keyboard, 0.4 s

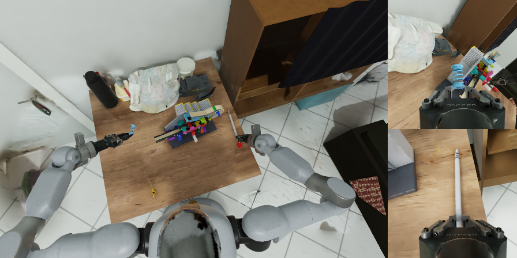R 256 1249 428, -27 86 43, 96 20 21, 12. L -337 1011 358, 71 46 53, 70 -53 -48, 27. Camera 1264, -1 93 36, 100 1 0

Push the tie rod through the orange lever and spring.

R> d8 r28 w3 i1 q1 l1 x12 L> x27
